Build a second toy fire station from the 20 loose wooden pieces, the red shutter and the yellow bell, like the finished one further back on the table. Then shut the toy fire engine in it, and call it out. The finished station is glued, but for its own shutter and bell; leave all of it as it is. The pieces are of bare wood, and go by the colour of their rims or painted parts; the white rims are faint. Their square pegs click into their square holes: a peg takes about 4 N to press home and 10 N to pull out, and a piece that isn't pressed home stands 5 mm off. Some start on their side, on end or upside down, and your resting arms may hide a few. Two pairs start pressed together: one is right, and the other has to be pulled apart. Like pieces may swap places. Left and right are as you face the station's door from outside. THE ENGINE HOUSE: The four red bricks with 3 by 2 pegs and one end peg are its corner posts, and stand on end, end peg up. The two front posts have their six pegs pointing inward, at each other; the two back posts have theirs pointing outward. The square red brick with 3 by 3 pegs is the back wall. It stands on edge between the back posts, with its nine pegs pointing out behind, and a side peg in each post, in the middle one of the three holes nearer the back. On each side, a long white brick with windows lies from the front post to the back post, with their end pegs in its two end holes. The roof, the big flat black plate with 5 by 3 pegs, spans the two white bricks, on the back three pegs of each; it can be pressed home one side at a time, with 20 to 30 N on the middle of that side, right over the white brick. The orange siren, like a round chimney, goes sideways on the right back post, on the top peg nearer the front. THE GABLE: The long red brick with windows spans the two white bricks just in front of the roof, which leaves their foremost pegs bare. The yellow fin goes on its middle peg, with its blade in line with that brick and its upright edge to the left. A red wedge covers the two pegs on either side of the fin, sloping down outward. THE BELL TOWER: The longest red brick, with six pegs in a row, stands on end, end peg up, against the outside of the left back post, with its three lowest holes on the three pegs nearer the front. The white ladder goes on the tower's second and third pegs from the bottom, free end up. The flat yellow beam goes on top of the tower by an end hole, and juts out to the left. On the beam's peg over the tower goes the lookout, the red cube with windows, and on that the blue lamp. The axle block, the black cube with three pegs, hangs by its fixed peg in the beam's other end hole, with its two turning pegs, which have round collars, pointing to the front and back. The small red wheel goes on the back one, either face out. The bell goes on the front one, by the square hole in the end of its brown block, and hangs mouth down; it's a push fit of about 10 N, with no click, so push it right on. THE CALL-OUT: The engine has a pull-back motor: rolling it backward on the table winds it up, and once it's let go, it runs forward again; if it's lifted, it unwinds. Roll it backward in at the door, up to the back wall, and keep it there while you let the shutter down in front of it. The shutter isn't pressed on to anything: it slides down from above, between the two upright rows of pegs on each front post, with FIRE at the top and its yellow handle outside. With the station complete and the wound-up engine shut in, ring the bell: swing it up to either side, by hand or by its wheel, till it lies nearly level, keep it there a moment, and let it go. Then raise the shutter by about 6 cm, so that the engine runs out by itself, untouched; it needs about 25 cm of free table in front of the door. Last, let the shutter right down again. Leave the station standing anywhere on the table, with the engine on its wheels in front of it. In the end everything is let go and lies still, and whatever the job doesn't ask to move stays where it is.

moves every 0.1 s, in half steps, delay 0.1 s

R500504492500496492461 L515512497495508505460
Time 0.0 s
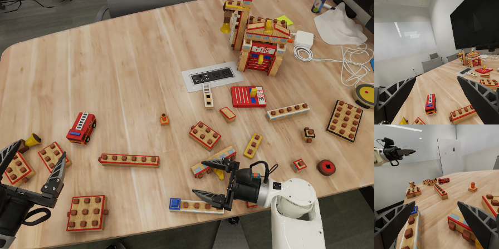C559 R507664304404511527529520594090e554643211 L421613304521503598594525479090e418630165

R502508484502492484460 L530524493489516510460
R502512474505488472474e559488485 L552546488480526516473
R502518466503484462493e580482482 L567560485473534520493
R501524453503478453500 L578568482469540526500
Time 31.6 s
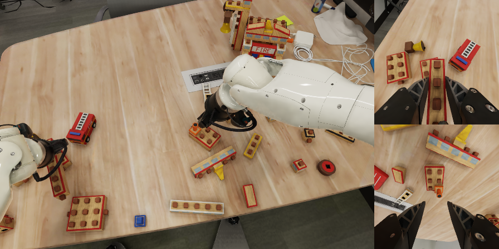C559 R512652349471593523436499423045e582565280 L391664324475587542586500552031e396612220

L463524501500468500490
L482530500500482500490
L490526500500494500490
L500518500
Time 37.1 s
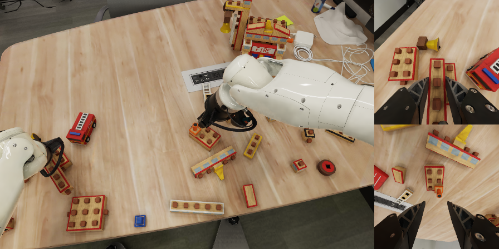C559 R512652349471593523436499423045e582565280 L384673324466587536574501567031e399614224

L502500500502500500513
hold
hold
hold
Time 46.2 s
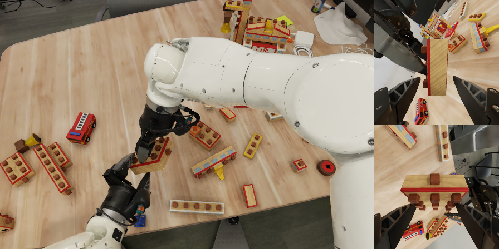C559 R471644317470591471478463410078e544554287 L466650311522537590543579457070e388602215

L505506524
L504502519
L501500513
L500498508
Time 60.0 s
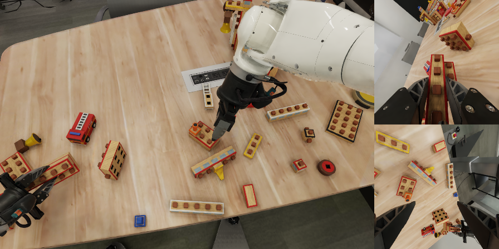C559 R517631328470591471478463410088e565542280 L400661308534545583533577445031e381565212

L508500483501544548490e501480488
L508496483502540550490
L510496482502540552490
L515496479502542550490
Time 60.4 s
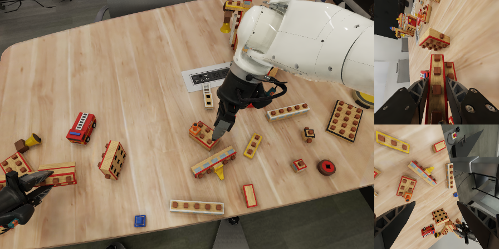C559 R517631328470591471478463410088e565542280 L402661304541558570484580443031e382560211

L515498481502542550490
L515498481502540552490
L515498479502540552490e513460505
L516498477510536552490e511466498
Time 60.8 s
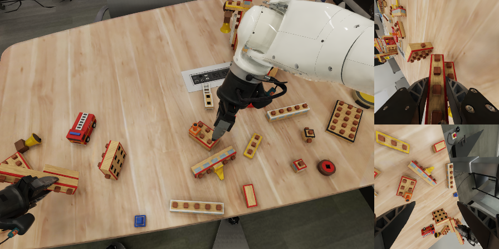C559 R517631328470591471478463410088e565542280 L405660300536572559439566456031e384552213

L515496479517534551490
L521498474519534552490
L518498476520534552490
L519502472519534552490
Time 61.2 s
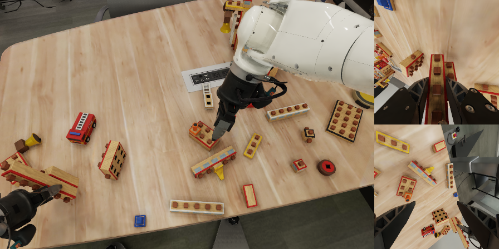C559 R517631328470591471478463410088e565542280 L408659296521575562409539484031e388545215

L519502474520532552490
L516514477516526543490
L514530475511522533490
L506544483504512517490
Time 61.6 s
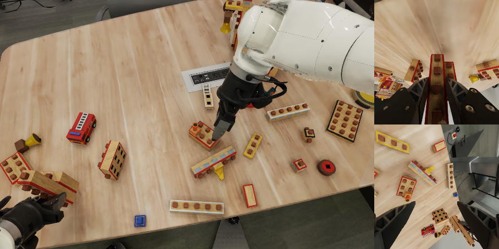C559 R517631328470591471478463410088e565542280 L411660293509571570400506508031e393541223

L503552488499504506490
L499542498
L500532500
L498520501
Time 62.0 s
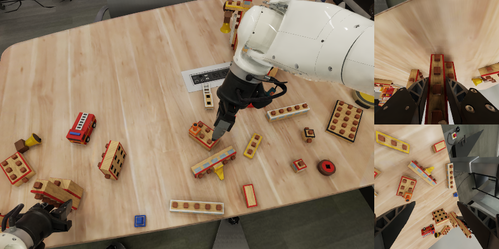C559 R517631328470591471478463410088e565542280 L412668291508571570401500512031e393547229

L498512501
L498506500
hold
hold
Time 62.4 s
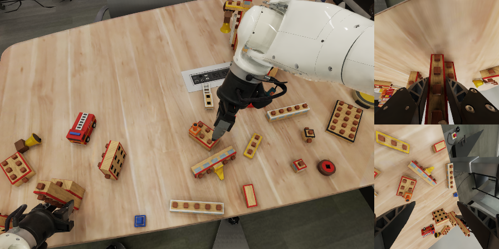C559 R517631328470591471478463410088e565542280 L412670291508571570401500512031e393549230

hold
hold
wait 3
L498502500500500500514
L498502500500500500512
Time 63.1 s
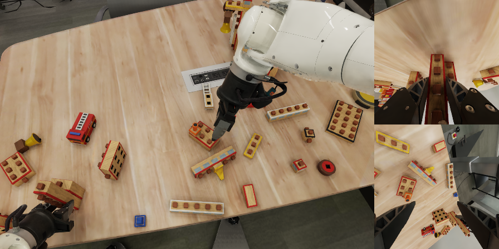C559 R517631328470591471478463410088e565542280 L412670291508570571401500512032e393549231

L498502500500500500510
hold
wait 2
R480506491502500500500 L498490489
R461512484503500503500 L497480479
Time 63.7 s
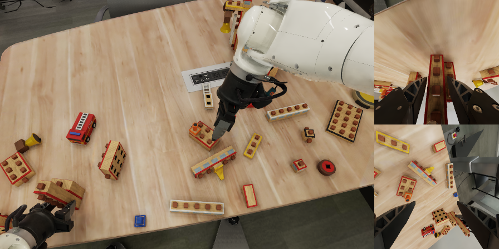C559 R516632328470591471477464410088e565542280 L411670291508570571401500512042e393549230

R428518473507498506500 L498464467
R409526466511498507500 L496452456
R388530453511496507500 L492432447
R379536448513496507500 L489416442
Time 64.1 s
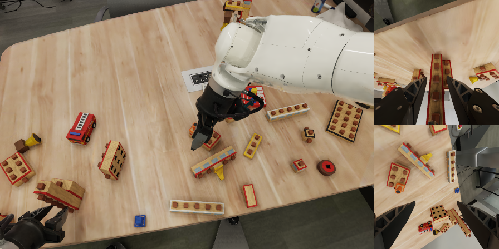C559 R501636323466592478479470407088e564542281 L411663283509570570401500512042e394540224

R373538445512494509500 L473404459
R375538446510494509500 L459400476
R375538448512494509500e458538523 L435438538
R375538446513496507500e451544523 L421478590e499506514
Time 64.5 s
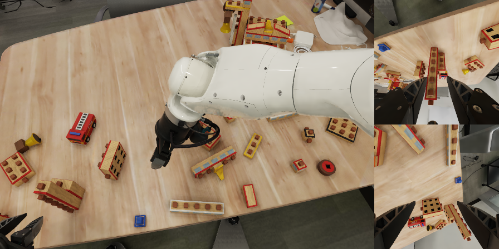C559 R475644314462591487483479404088e556545284 L405645277509571570401501512042e400525213

R374538443510496509500 L420496621e484534541
R373538445512494509500 L426504620
R377540448513496507500 L446516615
R375538448513496507500 L461526610
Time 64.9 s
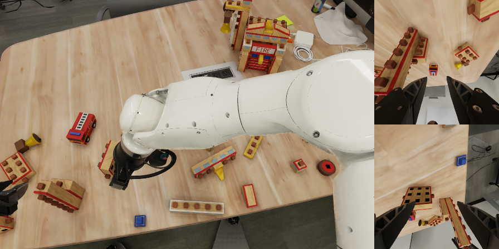C559 R450652304457590495486488402088e543554287 L390645299508571570401500512042e398531219

R384534452512496509500e422558500 L479528589
R393532458511498507500e429560495 L484522574
R414528465507498506500 L490516551
R429520469505498505500 L494508535
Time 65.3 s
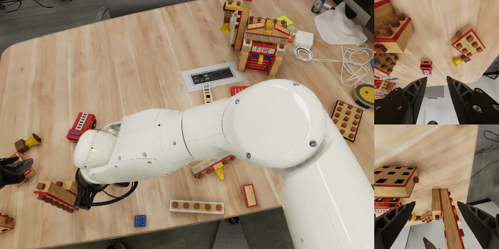C559 R427659296453588503488497401088e527563286 L385650315508570570401500512042e396540228

R454514485505500503500 L498504518
R466510488 L501500506
R484504496
R496500499
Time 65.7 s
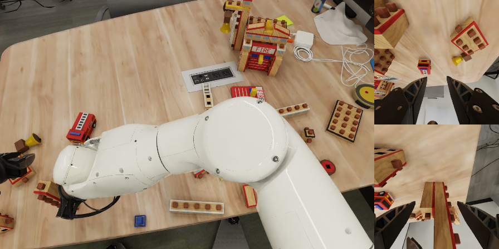C559 R418661292451587505489499401088e519568284 L384651319508570571401500512042e396543230

hold
hold
R494518501
R487536501502502500500
R484546498
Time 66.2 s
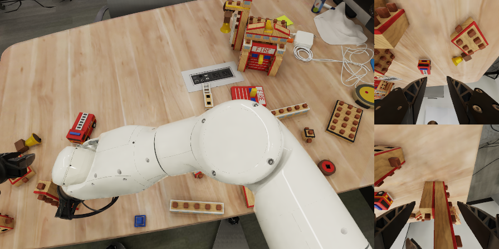C559 R417663292450587505488500401088e518569284 L384651319508570571401500512042e396543230

R484544500
R485532503
R489524502
R493514502
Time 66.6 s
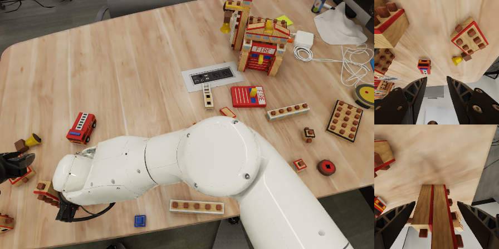C559 R413671292451587506488500401088e514575282 L384651319508570571401500512042e396543230

R498510501
R498506500500502500460e502514500
R500504500500502500460e504512501
R500500500498500500460
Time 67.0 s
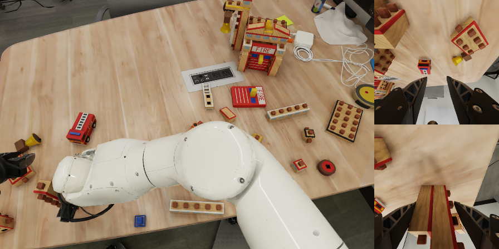C559 R413672292451587506488500401075e513577281 L384651319508570571401500512042e396543230

R500500500500500500460
R500500500500500500460
R500488500
R500474500
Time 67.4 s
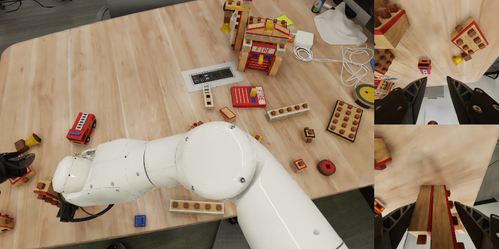C559 R413672292451587506488500401075e513577282 L384651319508570571401500512042e396543230

R498444501
R497424503
R495446505
R495480503
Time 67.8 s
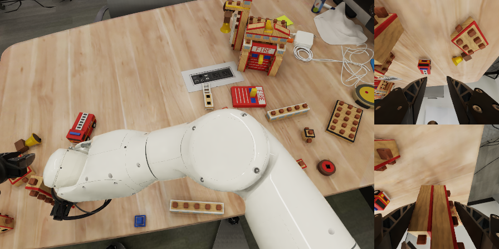C559 R413662292451587506488499401075e515572283 L384651319508570571401500512042e396543230

Re503508503
hold
hold
hold
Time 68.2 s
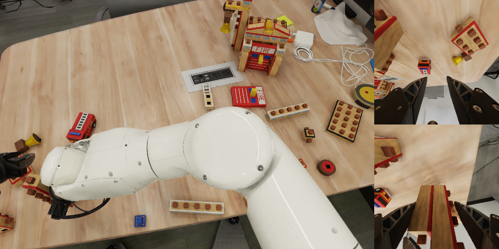C559 R413661292451587506488500401075e516571283 L384651319508570571401500512042e396543230

hold
R520500501 L500500500497494495500
R541504500500502500490 L500500500496486491500
R574508501500506500490 L500500502495478486500
R596510496500506500490 L498502500492472482500
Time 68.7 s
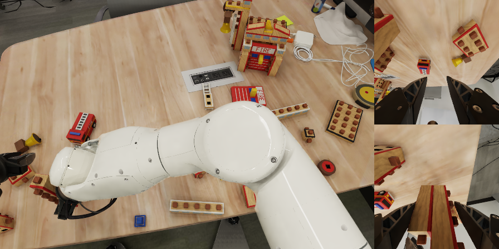C559 R418662292450587507486500401075e522571285 L384651319507572569400505505042e396542230

R606514496500506500490 L500498500494476482500
R606516496500506500490 L500498500497480487500
R577530504e568516510 L498500500498486491500
R549544512e540530505 L500500500498490493500
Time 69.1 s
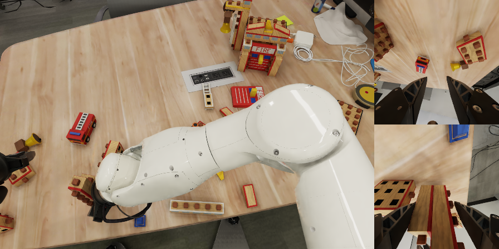C559 R438665293450586509482500402075e538569289 L384651319504574567402516488042e395542228

R523540508 L506500501498486491529
R510532509 L514500503498480489529
R501516506 L528500505496468483516
R502508500 L536500504495460478500
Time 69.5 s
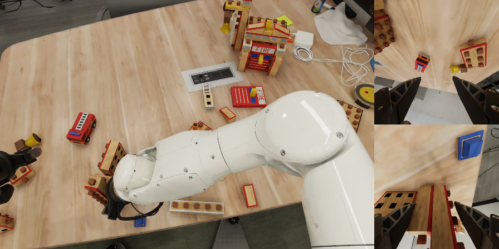C559 R443671295450586509481500402075e542573290 L386651319500575566406522474069e395542228

L548500507496454474500
L550500508497448470500
L553502509495448468500e490518500
L552504506495448470500e489524504
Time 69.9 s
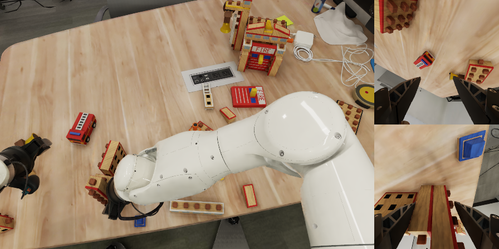C559 R443671295451586509481500402075e542573290 L394651321491578562428537442070e395542228

L553502509495446470500
L553502509495446468500
L552502508495448470500
L550502508495446470500
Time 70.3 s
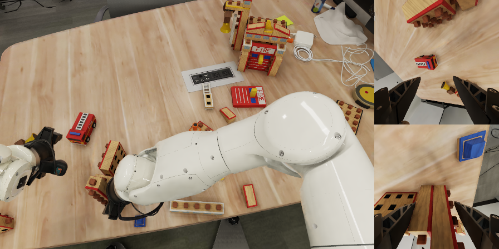C559 R443672295451586509481500402075e542573290 L404651322486583554467547418070e394547230

L549500512495446470500
L549502512494446472500
L549502512494446472500
L551502510495446470500e501546521
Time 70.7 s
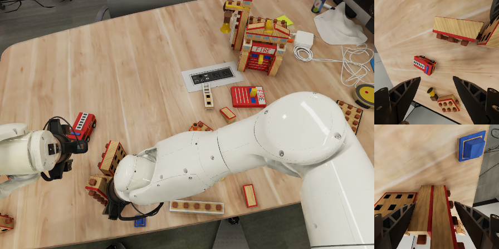C559 R443672294451586509482500402075e542574290 L414652323484589543513545412070e395552235

L547504511497446470500e499550520
L547508509497446468500
L543516508495446470500
L543522508493444470500
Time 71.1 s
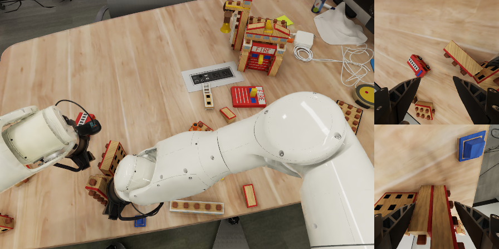C559 R443672294451586509482500402075e542574290 L424652325489593535556535425070e396561240

L541526508493444470500
L541526508495446470500e518536521
L535524508496450474500
L533524508496454474500
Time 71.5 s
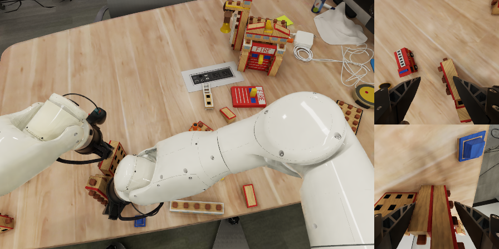C559 R443672294451586509482500402075e542574290 L433657326497596528587516453070e399570244

L527520506495462478500
L520516503495470485500e515490514
L514512503498480491500e514478511
L500506502499486498500
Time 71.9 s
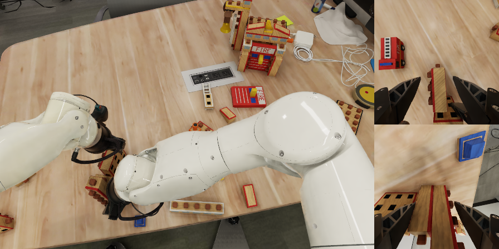C559 R443672294451586509482500402075e542574290 L440660327505597526597501477070e401573246

L496504501499492498500
L496502501
L496502499
L496504499
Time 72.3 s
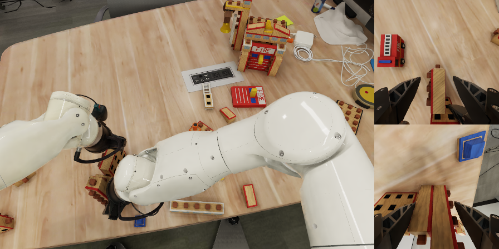C559 R443672294451586509482500402075e542574290 L440661327505597525598500481070e402572247

L498504500
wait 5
L499520504
L500538510
L502548509
L502544511
L502534507e517504514
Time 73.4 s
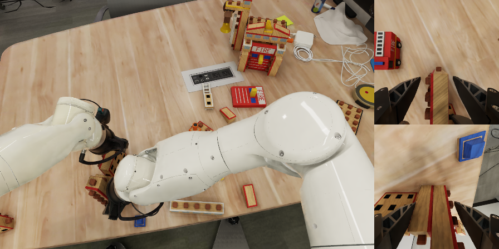C559 R443672294451586509482500402075e542574290 L440668329505597525598500481070e404575249

L501526506e516496512
L499512506
L497506505
L500502502502500500460
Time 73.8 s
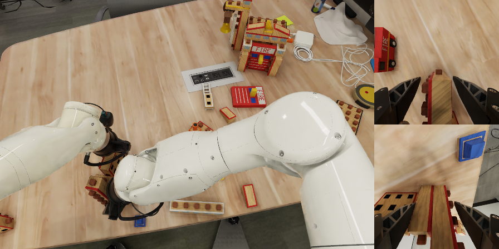C559 R443672294451586509482500402075e542574290 L440673330505597525598500482070e407576251

L500502500502500500460
L500500498500502500460
L499500498500500500460
L499500498500500500460
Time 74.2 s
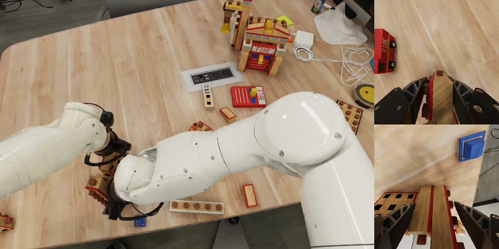C559 R443672294451586509482500402075e542574290 L440673331505596526598500481043e407576251

L499500498500500500460
hold
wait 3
R500502502500502500490
R499502504500504498490
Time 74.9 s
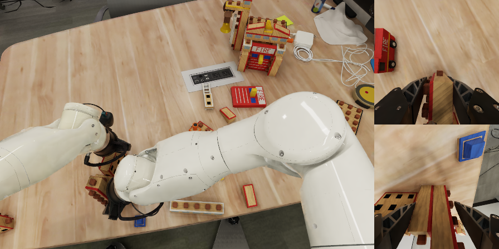C559 R443672294451586509481500402075e542574290 L440673330505596526598500481043e407576251

R499502504
R499500506
R499500506
R499500504
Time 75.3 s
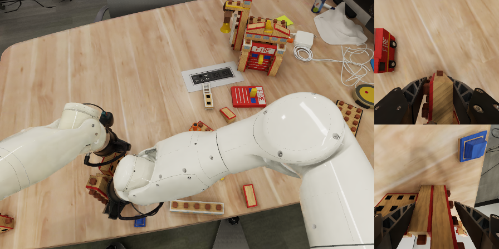C559 R443672295452587510480500402075e541574290 L440673330505596526598500481043e407576251

R501500504
R501500504
R501500506
R500500508
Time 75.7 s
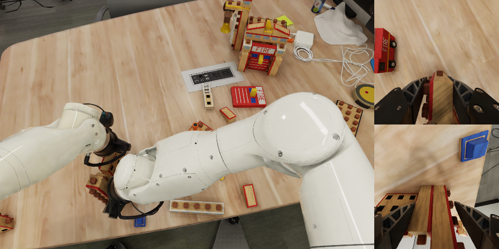C559 R443672296451587510480500402075e541574290 L440673330505596526598500481043e407576251

R501500506
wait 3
R501500504
R501498506 L500500498
R500498508 L499502498
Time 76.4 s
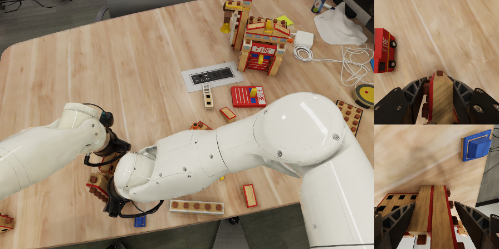C559 R443672296451587510480500402075e541574290 L440673330505596526598500481043e407576251

R500498508
R502498511 Le507486506
R501498513 L500502498e509484506
R503498515504502501490 L501502496
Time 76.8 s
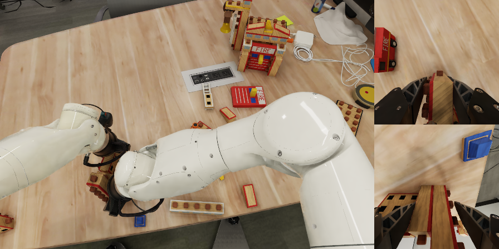C559 R443672297451587509481499402075e541574290 L440673330505596526598500481043e407575251

R502498517 L501504496
R502498517 L501504496
R504498519 L501504496
R503498521 L501504496498500500490
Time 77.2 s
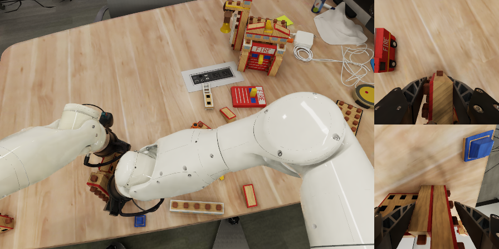C559 R443672297451587509481500402075e541574290 L440673330505596526598501481043e407574251

R503498523 L501504494e511484507
R503498521 L499506494e511484507
R505498524504504499490 L499506494
R504498519 L502506492
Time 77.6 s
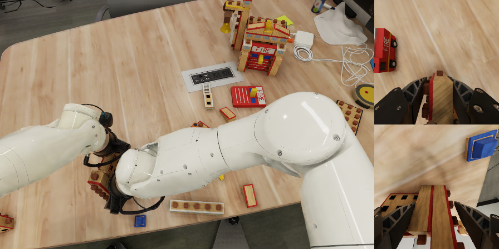C559 R444672298451587509481499402075e542574290 L440673330505596527598500481043e408573252

R504498519 L502506492
R503498515 L501504494
R502498511 L501502496
R501498506502502500490 L502500499
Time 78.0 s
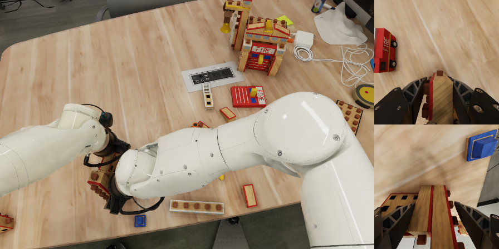C559 R444672298451587510480500402075e542574290 L440673330505596527598500481043e408572252

R499498504 L500500500
R499498504
R499500504
R499498504
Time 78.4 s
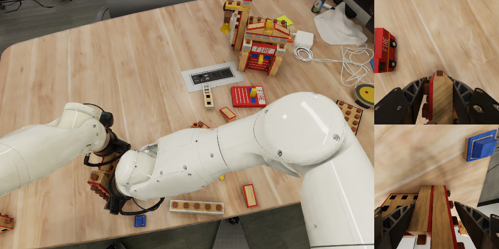C559 R444672298451587510480500402075e542574290 L440673330505596526598500481043e408572252

R499498504
R499498504
R499498504
R499498504
